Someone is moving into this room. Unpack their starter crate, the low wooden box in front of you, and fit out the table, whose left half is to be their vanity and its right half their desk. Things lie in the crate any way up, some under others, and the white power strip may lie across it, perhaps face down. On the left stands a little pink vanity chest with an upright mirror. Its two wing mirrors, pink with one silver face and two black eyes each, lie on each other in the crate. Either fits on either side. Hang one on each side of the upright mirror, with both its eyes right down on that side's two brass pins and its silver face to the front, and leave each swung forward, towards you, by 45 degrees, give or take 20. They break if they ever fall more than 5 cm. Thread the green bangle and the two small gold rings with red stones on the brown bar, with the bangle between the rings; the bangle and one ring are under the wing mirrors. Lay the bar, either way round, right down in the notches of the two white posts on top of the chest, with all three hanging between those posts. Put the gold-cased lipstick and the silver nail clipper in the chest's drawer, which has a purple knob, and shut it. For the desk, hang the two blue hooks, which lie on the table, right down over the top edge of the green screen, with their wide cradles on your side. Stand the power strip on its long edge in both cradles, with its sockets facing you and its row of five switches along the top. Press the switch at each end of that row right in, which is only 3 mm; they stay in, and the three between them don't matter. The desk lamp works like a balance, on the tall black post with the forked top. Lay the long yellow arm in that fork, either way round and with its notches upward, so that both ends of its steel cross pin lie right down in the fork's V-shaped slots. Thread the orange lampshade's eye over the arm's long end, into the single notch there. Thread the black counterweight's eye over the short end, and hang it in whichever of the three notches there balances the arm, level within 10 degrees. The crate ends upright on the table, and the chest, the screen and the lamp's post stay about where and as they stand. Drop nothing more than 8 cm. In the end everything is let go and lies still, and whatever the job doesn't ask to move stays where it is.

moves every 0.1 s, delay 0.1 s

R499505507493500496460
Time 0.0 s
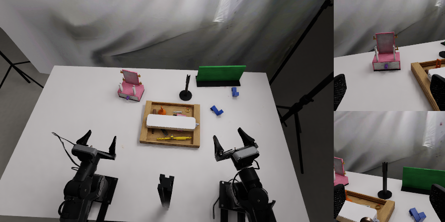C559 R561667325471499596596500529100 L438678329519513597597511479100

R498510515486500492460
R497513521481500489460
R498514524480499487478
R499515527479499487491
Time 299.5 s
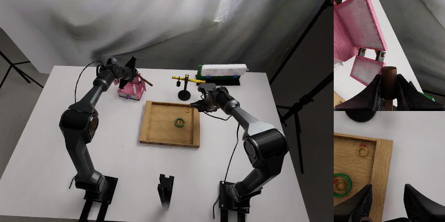C559 R548700373494594533600504504037 L464681414529571564547431555017

R476518517495500498500
R473520519494500498500
R478516514495500499500
R483515511495500499500
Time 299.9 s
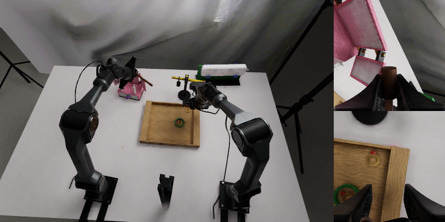C559 R540707379496596527600503504037 L464681414529571564547431555017

R487514509496500499500
R487514508496501499500
R488513506497501499500
R490510504497501499500
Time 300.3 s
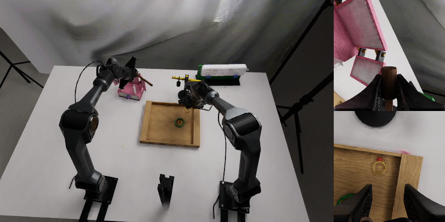C559 R536712382497597523600502504037 L464681414529571564547431555017

R492507504
R493505503
R494505503498500500500
R494505503
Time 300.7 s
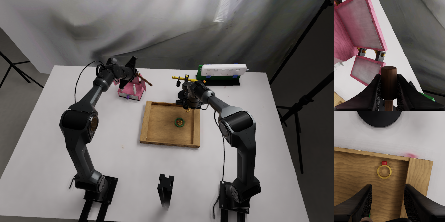C559 R534716384498598521600501504037 L464681414529571564547431555017

R494505503498500499500
R495503502
R496500500
R497499500
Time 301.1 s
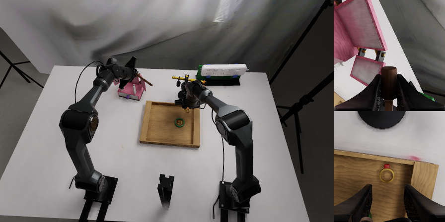C559 R533718385499598519600501504037 L464681414529571564547431555017

R498498500
R498498500
R498498499
R498499499
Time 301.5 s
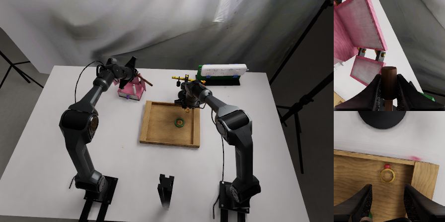C559 R533717385499598519600500504037 L464681414529571564547431555017

hold
hold
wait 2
R501509503500494500500
R502517505500488500500
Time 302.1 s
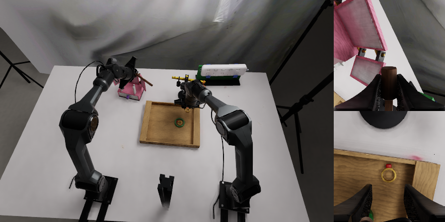C559 R532717385499598519600500504037 L464681414529571564547431555017

R501516505500488500500
R502517505500490500500
R503516505500492500500
R503516505500492500500
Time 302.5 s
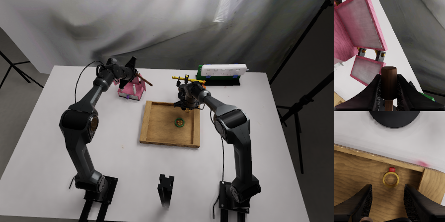C559 R532722386497598517599500516037 L464681414529571564547431555017

R503512504500495501500
R502511503
R502510503
R502511504
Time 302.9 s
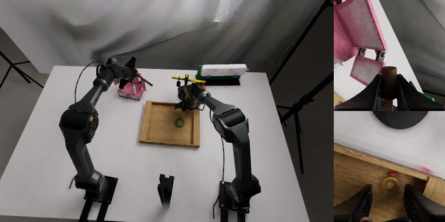C559 R532726386496599517598500521037 L464681414529571564547431555017

R502511503
R503511503
R503508503
R503505503
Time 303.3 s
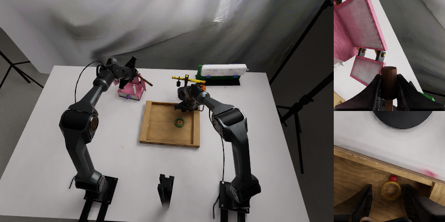C559 R532729387496599517598500522037 L464681414529571564547431555017

R503503502
R503502502
R503502502
R503502502
R503502501
R503502500
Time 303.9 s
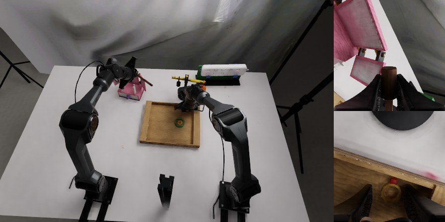C559 R532729387495598517598501521037 L464681414529571564547431555017

R503502500
R503501500
R503501499
R503501500
R503501500
R502501500
R502501499
R502501499
R502501500
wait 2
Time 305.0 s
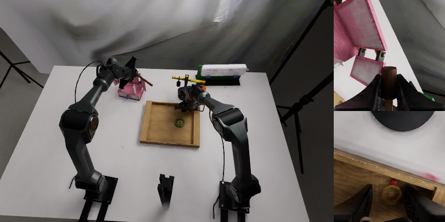C559 R532729388495598518598501521037 L464681414529571564547431555017

hold
hold
hold
R500500499500499499464
R500500499500499499464
